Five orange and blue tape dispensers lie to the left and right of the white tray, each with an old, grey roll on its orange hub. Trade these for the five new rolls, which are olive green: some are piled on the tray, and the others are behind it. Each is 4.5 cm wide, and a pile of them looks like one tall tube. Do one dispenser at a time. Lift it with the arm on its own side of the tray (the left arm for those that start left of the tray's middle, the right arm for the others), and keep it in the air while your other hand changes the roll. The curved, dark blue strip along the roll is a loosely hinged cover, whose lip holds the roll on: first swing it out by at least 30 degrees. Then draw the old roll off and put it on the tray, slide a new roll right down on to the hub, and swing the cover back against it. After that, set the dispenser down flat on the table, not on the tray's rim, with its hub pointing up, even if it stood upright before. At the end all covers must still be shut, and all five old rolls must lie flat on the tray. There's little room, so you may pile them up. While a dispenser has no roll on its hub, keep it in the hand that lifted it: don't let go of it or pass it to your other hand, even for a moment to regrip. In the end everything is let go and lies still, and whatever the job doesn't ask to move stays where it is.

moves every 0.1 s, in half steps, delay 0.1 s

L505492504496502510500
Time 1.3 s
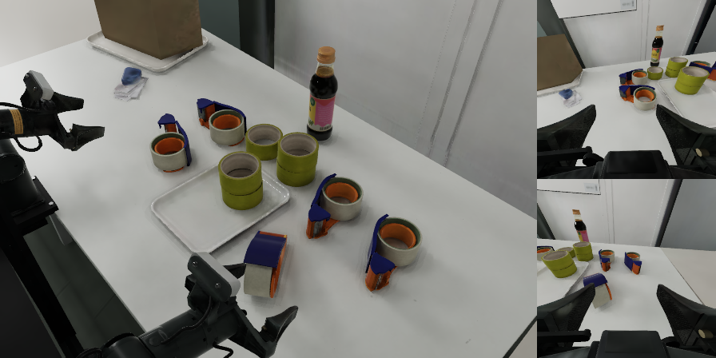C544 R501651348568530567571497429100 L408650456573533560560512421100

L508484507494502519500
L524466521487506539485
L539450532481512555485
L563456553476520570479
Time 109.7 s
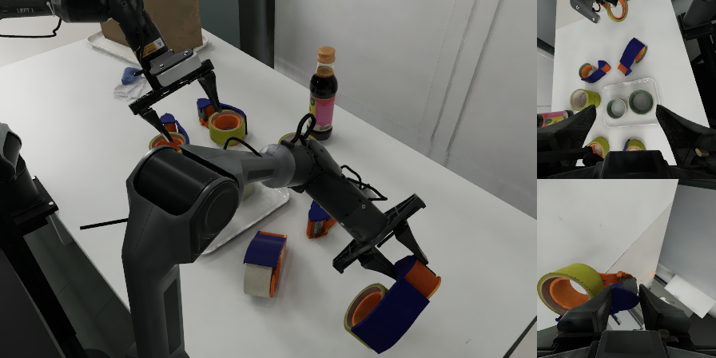C544 R556649356571561464569430517040 L468632423545585471419524446099

R487514491579592498490
R483524495584600502490
R481534507583606506490
R481540515580610509490
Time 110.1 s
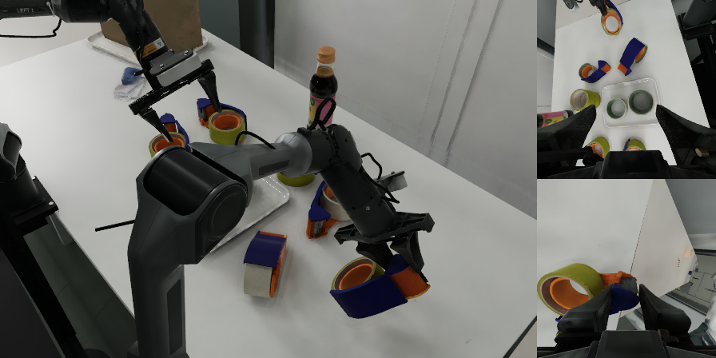C544 R554652358554578467561437451040 L468632423545585471419524446099

R485546526575612515490
R487550533572614518490
R490548539567616524490
R494546543563618526490
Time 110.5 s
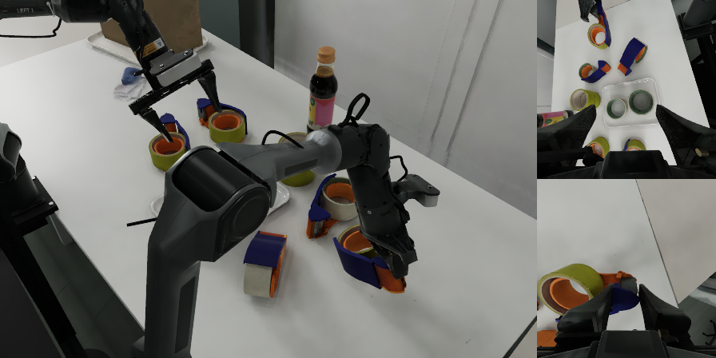C544 R552658364533592477524469408040 L468632423545585471419524446099

R501540544557614529490
R504536544553612531490
R505524534540588527490
R504516522528566522490
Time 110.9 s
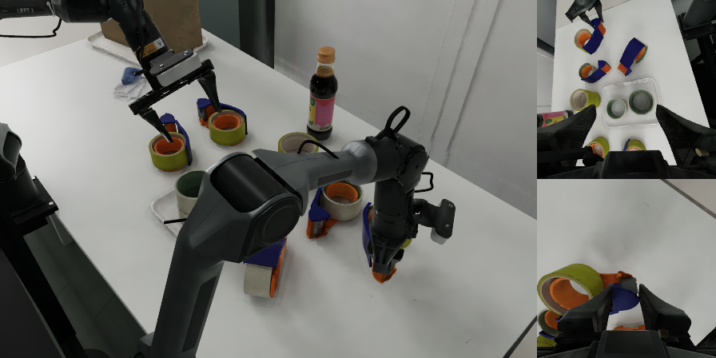C544 R552666373508600500457503410040 L468632423545585471419524446099

R502506510515536513490
R502502501505518507490
R502500494500508503490
R501500493
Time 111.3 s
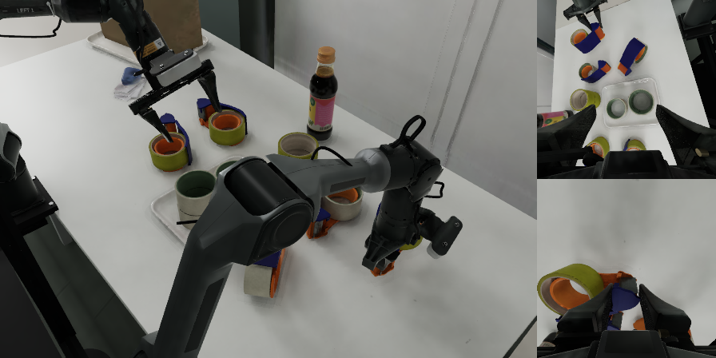C544 R553667376503600508439508421040 L468632423545585471419524446099

R501500493
R499500492
R501500493
R501500493
